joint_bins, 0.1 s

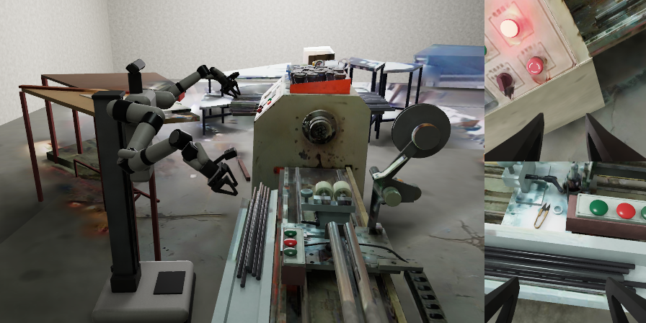R joints 10 60 56 -102 25 62 -54, 467 -612 324, 76 -2 -64, -2 -100 0, 75. L joints 9 74 55 -107 18 44 -76, 502 531 417, 68 -17 -71, -51 -81 -29, 35. Torso joints 600. Base. Camera 450 -1968 915, 3 94 -34, 100 -3 0

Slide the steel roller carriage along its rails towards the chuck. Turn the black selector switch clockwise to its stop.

128 128 128 128 128 128 128 214 128 128 128 128 128 128 128 102 128 132 129 129
